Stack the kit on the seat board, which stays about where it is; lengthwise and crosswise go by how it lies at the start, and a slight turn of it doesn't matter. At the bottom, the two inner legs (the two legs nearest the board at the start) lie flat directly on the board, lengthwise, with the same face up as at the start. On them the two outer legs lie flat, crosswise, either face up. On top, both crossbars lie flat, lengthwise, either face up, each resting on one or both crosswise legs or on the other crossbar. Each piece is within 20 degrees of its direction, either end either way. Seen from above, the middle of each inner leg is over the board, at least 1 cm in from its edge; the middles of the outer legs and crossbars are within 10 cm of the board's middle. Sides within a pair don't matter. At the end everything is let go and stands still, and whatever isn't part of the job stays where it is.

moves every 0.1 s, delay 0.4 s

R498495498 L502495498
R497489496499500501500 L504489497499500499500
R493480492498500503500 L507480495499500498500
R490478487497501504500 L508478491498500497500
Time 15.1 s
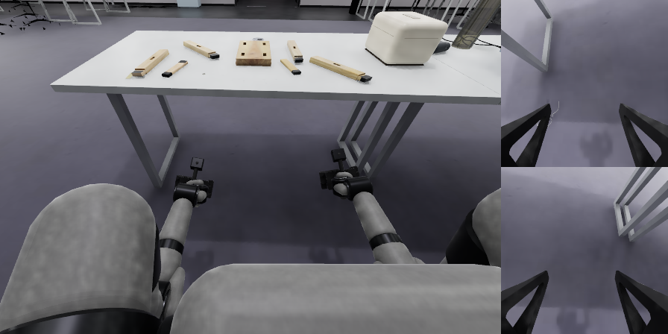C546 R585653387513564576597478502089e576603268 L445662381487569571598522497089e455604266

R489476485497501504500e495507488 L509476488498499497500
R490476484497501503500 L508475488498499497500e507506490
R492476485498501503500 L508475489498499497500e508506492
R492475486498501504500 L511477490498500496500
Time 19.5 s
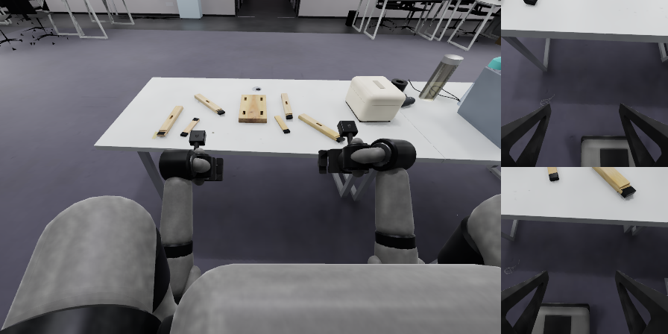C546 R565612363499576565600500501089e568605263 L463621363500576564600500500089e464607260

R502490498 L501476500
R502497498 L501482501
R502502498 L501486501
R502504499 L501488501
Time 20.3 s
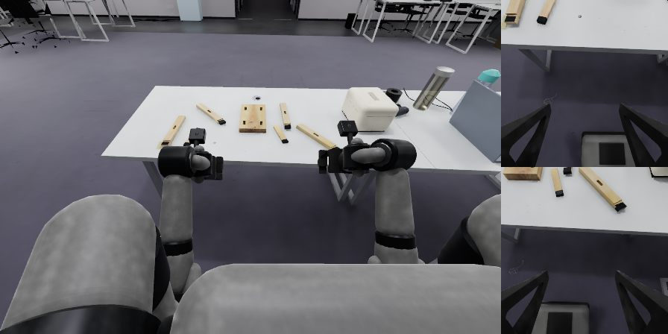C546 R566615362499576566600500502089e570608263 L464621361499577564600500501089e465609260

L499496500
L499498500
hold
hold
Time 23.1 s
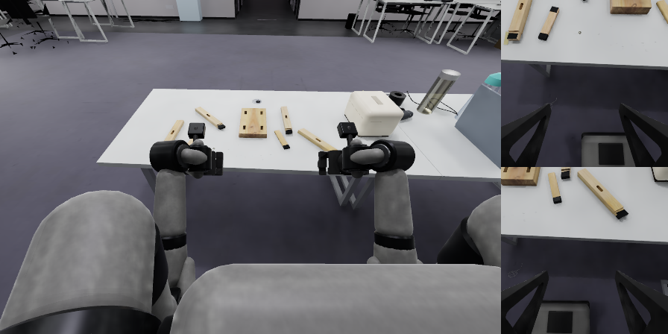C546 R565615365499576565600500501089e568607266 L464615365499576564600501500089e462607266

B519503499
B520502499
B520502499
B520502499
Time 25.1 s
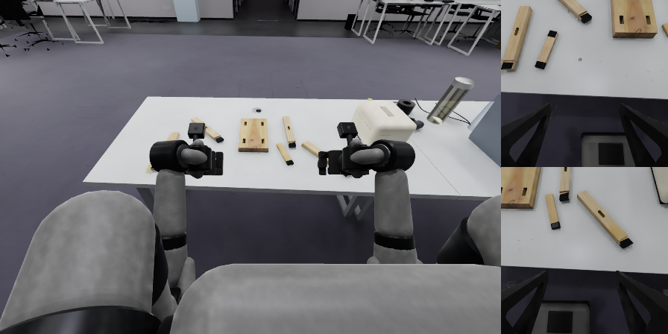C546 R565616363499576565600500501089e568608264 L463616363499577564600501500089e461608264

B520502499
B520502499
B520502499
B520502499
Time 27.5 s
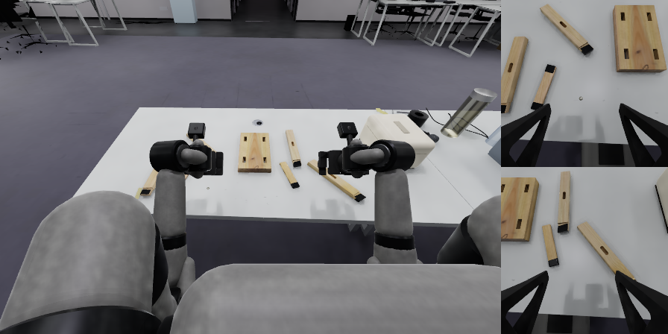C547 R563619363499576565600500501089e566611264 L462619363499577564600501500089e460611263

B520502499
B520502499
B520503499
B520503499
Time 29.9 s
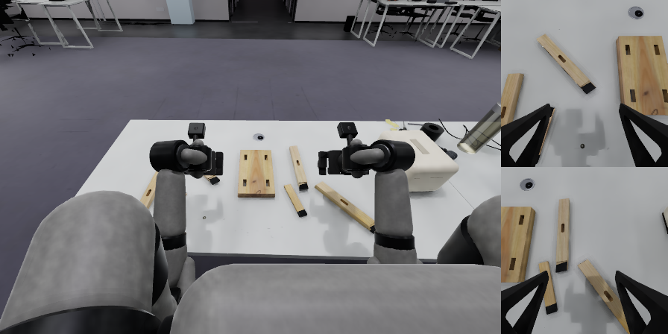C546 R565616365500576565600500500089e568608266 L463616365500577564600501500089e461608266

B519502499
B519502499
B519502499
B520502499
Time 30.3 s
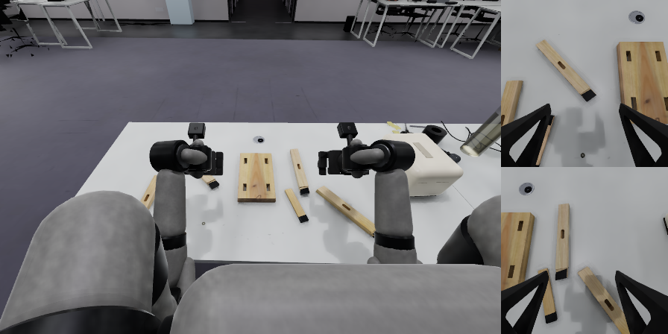C546 R566611359500576565600500500089e568603260 L464612360500577564600501499089e462603261

B520502500
B520502499
B520503499
B515502500
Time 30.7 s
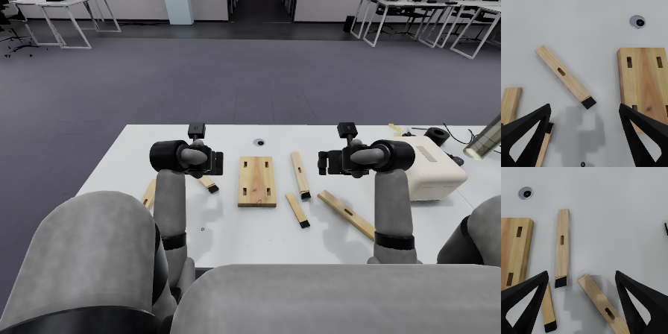C546 R565612365500576565600500500089e568604266 L464613365500577564600501500089e461605266

B510502500
B505501500
hold
hold
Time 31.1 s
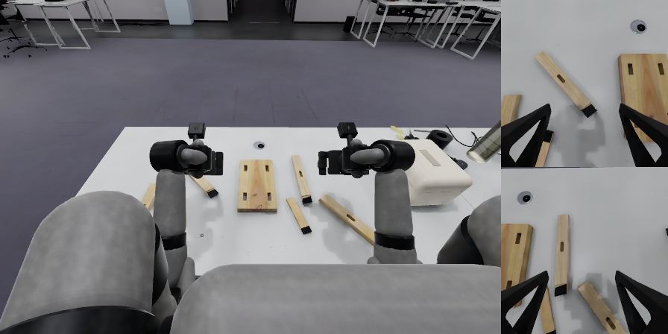C547 R566616363499576565600500502089e569608264 L464617362499577564600501501089e463608262

hold
R493508504499499500464 L496499503499495499465
R486518507497499500464 L493499506499490499465
R481526508495499499478e489495503 L492499509499488499479
R482527510496500499500 L492499510499489499500
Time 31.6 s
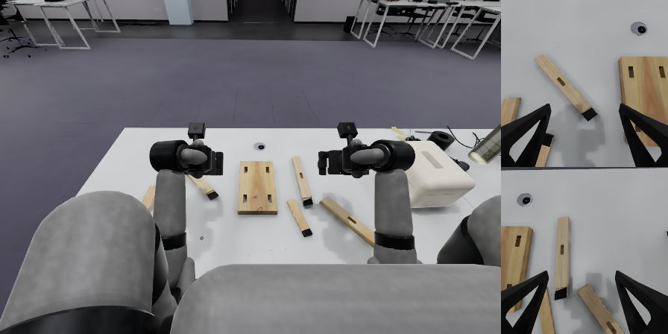C547 R566616362499576565600500502089e569608263 L464617361499577564600501501089e464608262

R476527512497498501500 L491501511499490499500
R485518509 L494498508500493499500
R488517509499499500500e485498503 L489507511499489499500
R486522511499500500500e482498504 L484515516499485499500
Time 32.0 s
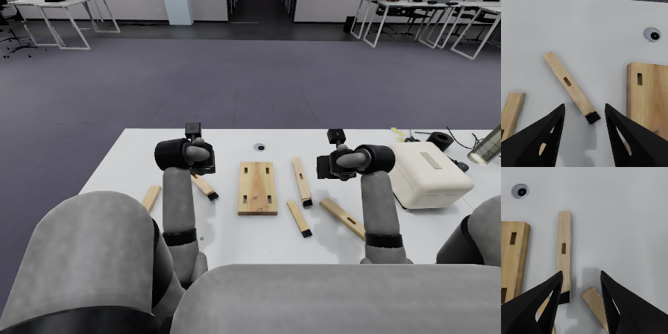C547 R559627365499579561600499502052e567608264 L460619364490578562599500515053e471608265

R481524508 L488515515499487499500
R491513503 L492517511499486499500
R499502501 L493520508499484499500
R500500501e490498499 L498520505499487498500
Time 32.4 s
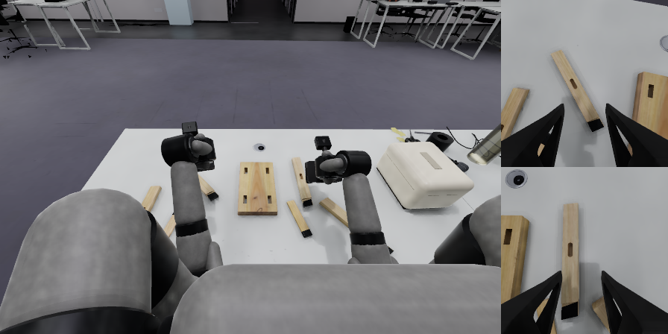C547 R554636369498581559600499503052e563608265 L455623368481579558595500530054e479607270

Re488498499 L501515503500489498500
R496500499 L500516499499490499500
R496498499 L502516498499491498500
R498498500 L501512498499492498500
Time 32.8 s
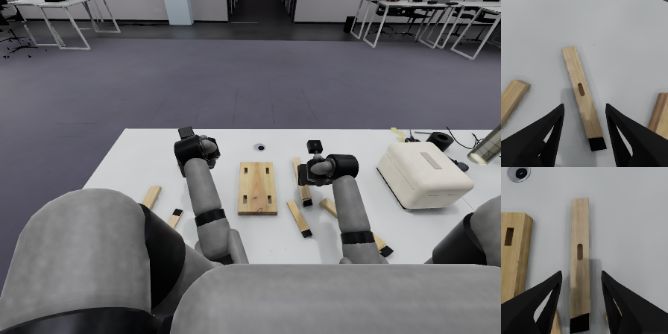C547 R552640370498581558600500503052e560609266 L452629372472580553589501546054e489604275

R498498500 L500509499499494499500
L501507499500495499500
Re492498499 L500507499500494500500e518485507
Re492498499 L500507499499493500500e520482509
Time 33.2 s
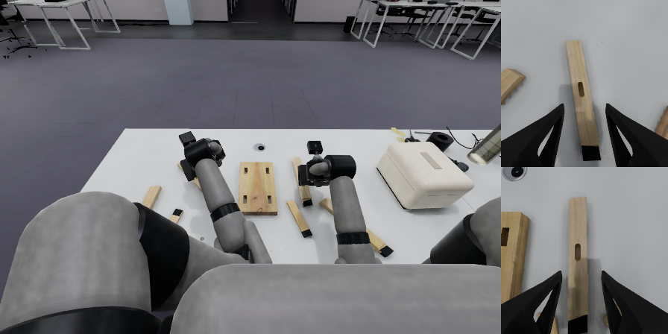C547 R552641370499581558600500503052e558609265 L452635372467581549582500557054e498600277

L504508501499494497500
L503505501500495498500
hold
L500497501
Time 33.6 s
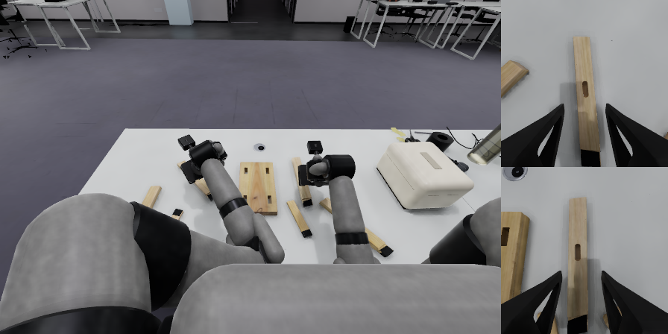C547 R552640370498581558600500504052e557609265 L451639372462581544576501565054e504596280

L500498501
L500498500
L500497501
L499498500
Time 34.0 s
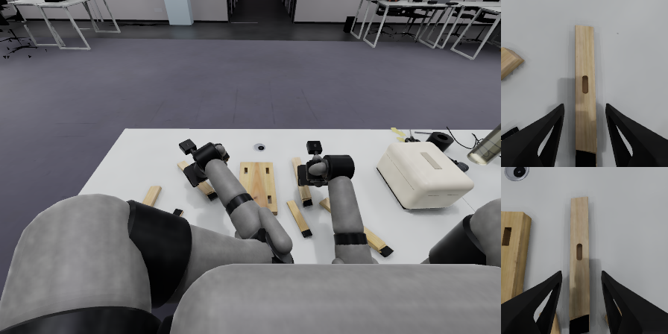C547 R551640370498581558600500504052e556609265 L452642371462582542574500568054e507593281

L499498500
L499498500
hold
hold
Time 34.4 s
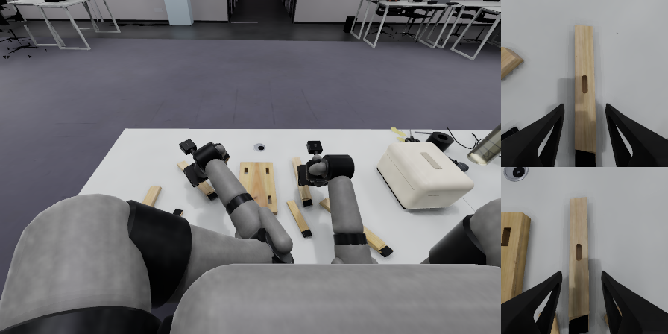C547 R552640370498581558600500503052e556609265 L452642371462583542574499568054e507593282

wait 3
L497505503
L495511507
L494517510
L493517512
L494513512
L495510510e495492510
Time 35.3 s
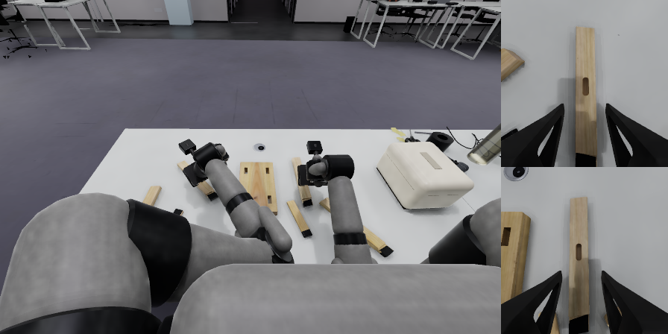C547 R552640370498581558600500503052e556609265 L451643372461582541573500568054e507593282

L496505508e498492508
L499503505
L502499505501501500466
L502498504501501500466
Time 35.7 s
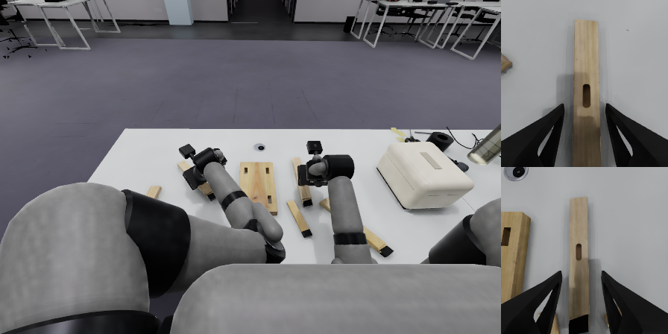C547 R552640370498581558600500503052e556609265 L448650375461582541573501569054e504591286

L501500501500500499479
L501500501500500499486
L501500501500501499486
L500500500500501500487
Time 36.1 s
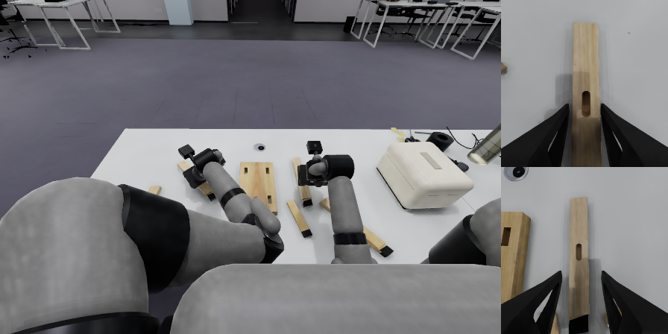C547 R552640370498581558600500503052e556609265 L447651376460582541573501568037e503590287

hold
hold
L501491500
L501483500
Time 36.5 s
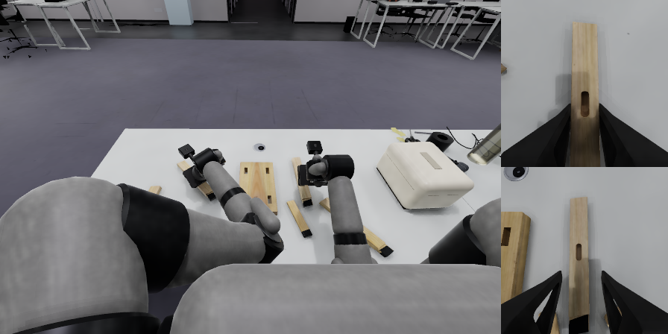C547 R552640370498581558600500503052e556609265 L447651376461582542573500568034e503590288

L512473499500507500490
L526469499500514500490
L535481496500515499490
L533499490498513500490
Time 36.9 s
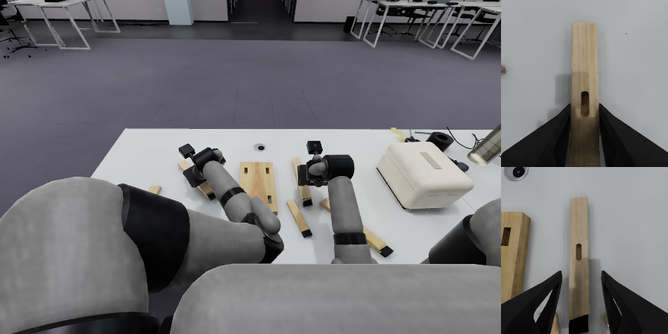C547 R552640370498581558600500503052e556609265 L447649376461582542573501568034e504590286

L532507487498512500490
L519505490498508501490
L521501494499508501490
L528499495499510501490
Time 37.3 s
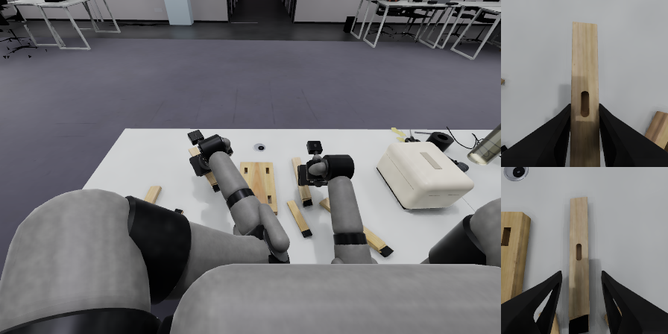C547 R552640370498581558600500503052e556609265 L459638379470581550585498553034e506593282

L538498497500513500490
L522503494499509500490
L522503493499509500490
L527499495500510500490
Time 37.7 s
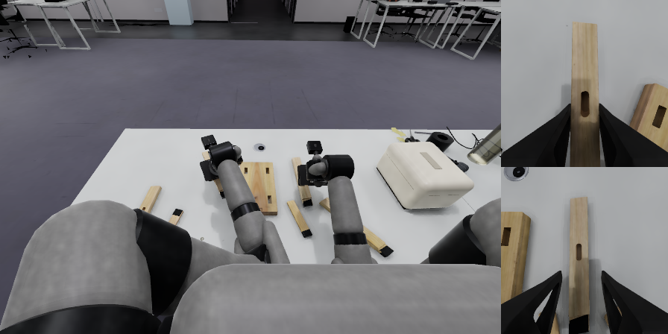C547 R552640370498581558600500503052e556609265 L472639376478581554592499539034e505599275

L532499496500511500490
L524500495499508500490
L514501496499505500490
L512500497499506500490
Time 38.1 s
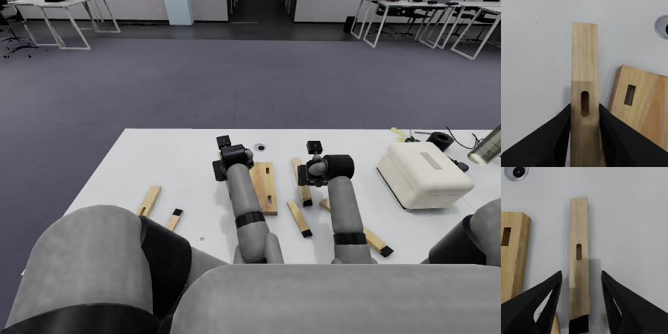C547 R552640370498581558600500503052e556609265 L481640375484581556596500527034e504601271

L513500497500507500490
L514499498500507500490
L511498499500506500490
L509499498499505500490
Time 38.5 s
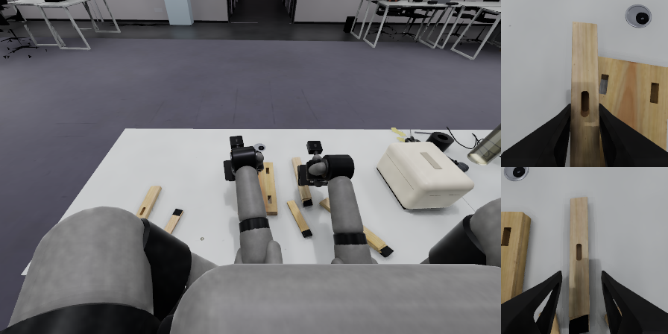C547 R552640370498581558600500503052e556609265 L490640374490582557599500517034e502603269

L509497499500505500490
L509497500500505500490
L507498500500504500490
L505497500500504500490
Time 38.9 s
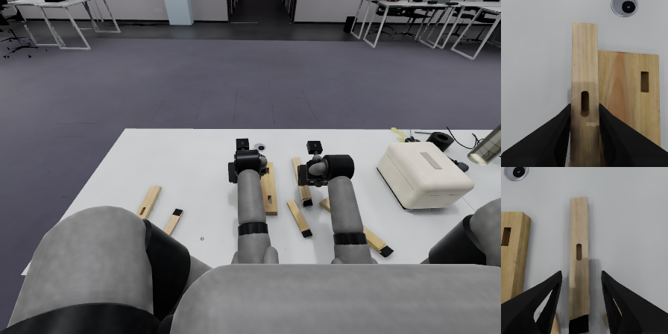C547 R552640370498581558600500503052e556609265 L494641373495582557600500509034e500604268

L506497500500505499490
L504497500500504500490
L501497500
L502496500
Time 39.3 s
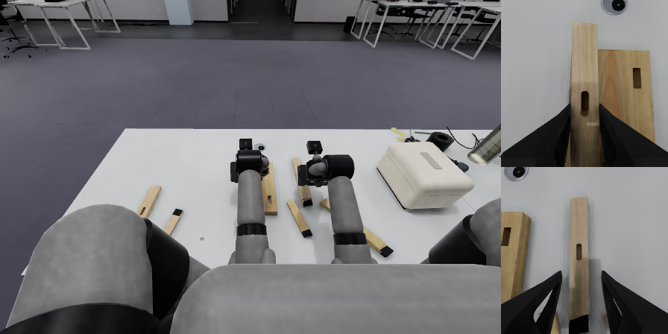C547 R552640370498581558600500503052e556609265 L497641373498582557600500503034e498605267

L501496500e504498499
L501496500
L500497500
L501498500
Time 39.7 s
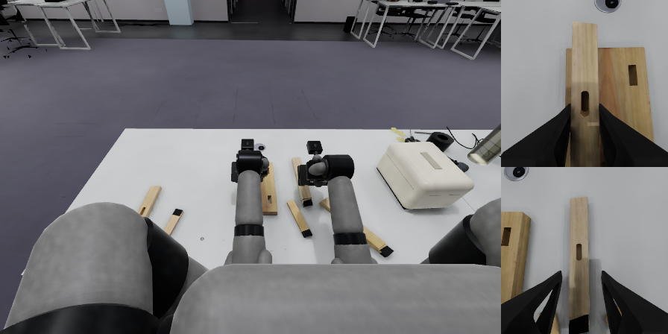C547 R552640370498581558600500503052e556609265 L498642373500582557600500499034e496605267

hold
hold
hold
hold
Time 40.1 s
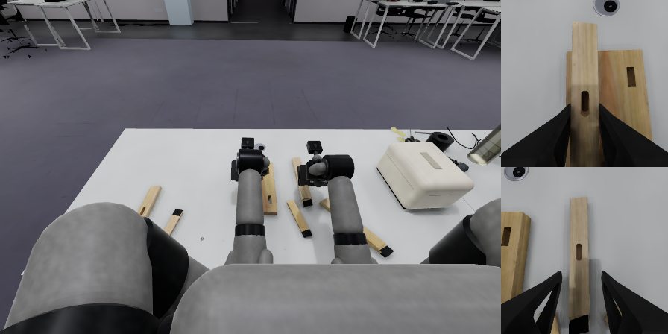C547 R552640370498581558600500503052e556609265 L498640373500582557600500499034e497605268

hold
hold
hold
hold
L501502500
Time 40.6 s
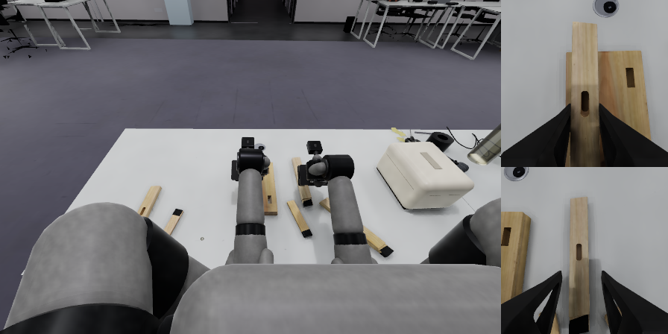C547 R552640370498581558600500503052e556609265 L498640373500582558600501499034e497605268

L501506500
L500508500
L499509501
L499505502
L499502502
L499498502
L499498502
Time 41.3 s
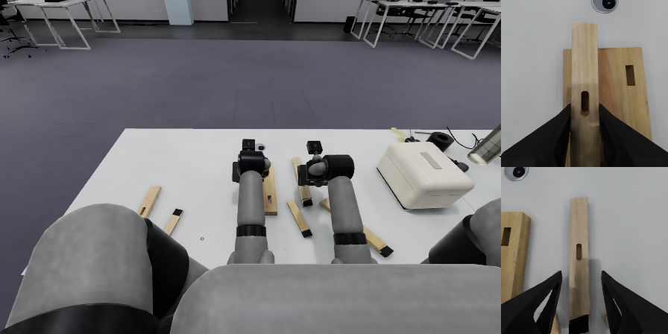C547 R552640370498581558600500503052e556609265 L499642373501582557600500498034e497605267

L499499502
L499499502
L498499501
hold
L499498501
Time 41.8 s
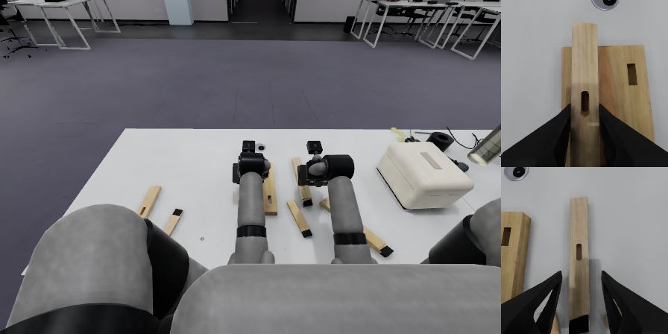C547 R552640370498581558600500503052e556609265 L499643373501582557600500498034e498605267

hold
L499499502
L499499503
L500499505500499500490
L501497508
L501497506
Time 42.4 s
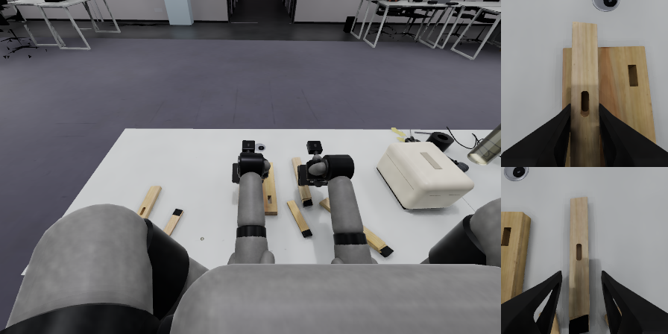C547 R552640370498581558600500503052e556609265 L498644373500582557600500499034e498605267

L499498504
R498506504499499500500 L499499502
R497513508
R496520512
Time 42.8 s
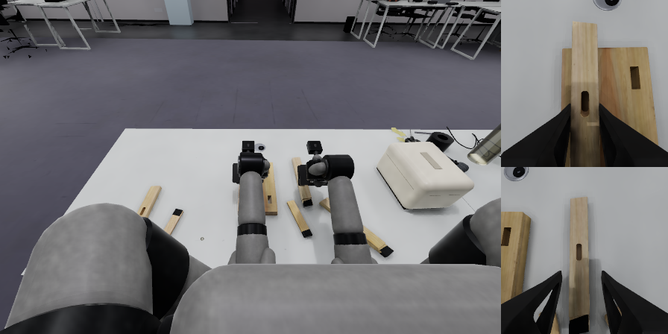C547 R552640370498581558600500503052e556609265 L499645374501582557600500499034e498604268

R497519515500499499500
R498515514 L500499500500500500518
R501512512e493496507 L500499500500500500518
R503507509e493497505 L500497500500500500514
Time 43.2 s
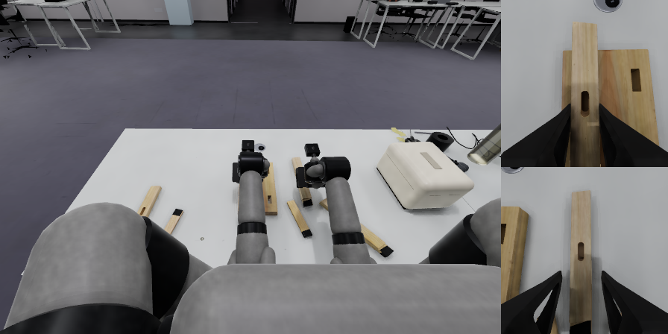C547 R550645371497582557600500504052e556609266 L498645375500582557600500499034e498604268

R501504507 L500494500
R501501504501500501467 L498482500
R503498503501501500467 L496472500
R503498502501501500480 L483475501
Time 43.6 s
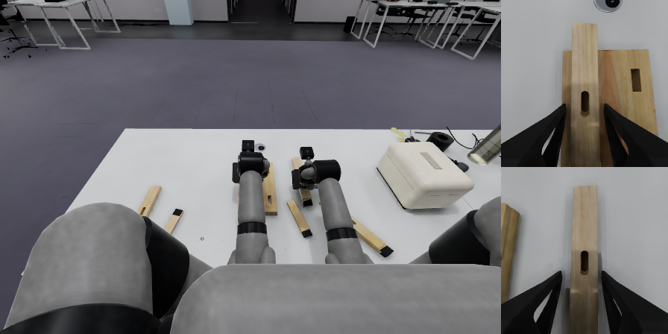C547 R549652375497583556600499506052e554608268 L498645375500582557600500499049e498604269

R503498502500501500487 L470488500
R503498502500500500487 L473499496
R502493502500500500487 L475500496
R501488502 L474500497
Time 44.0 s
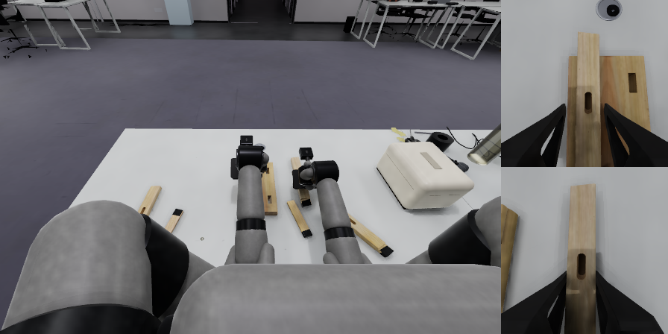C547 R549653376497582557600500506034e553607269 L497638376500582558600500500050e497604270

R500484502 L462499499500501500500
R499486503 L475499498
R492483503501501500490 L476498497
R484480502 L472498497
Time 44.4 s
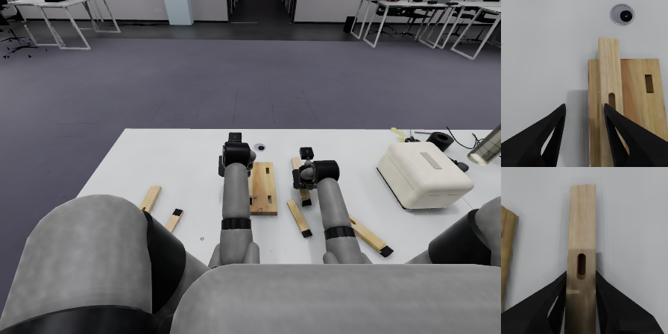C547 R549653376497583556600500505034e553607269 L486637375500582558600500500050e490605270

R478475503501501500490 L461498496499501500500
R486482502 L475499496
R482489502501502499490 L476498492
R473494501 L474498488
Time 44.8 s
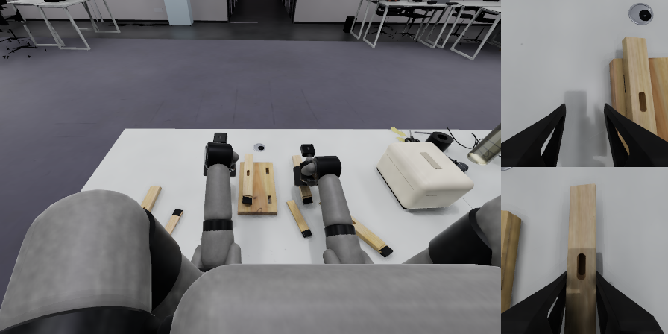C547 R548648376497583556600500504034e552607270 L474637375501581558600500499050e482607270

R461495501501501501490 L465499484
R473500499e470494498 L475501487
R477501498499502500490e471493498 L479502483
R471500499 L477502478499502499500
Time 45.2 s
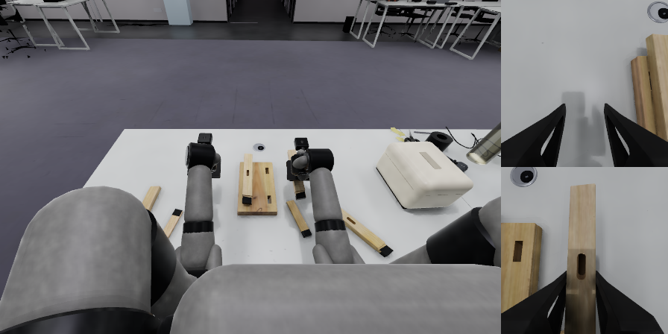C547 R541642377499582557600499502034e546606271 L462636374501581558600500498050e473607269

R465498500 L470502474
R476498501 L479504479
R483499500e482493499 L482503480
R486500500e482493498 L479502478
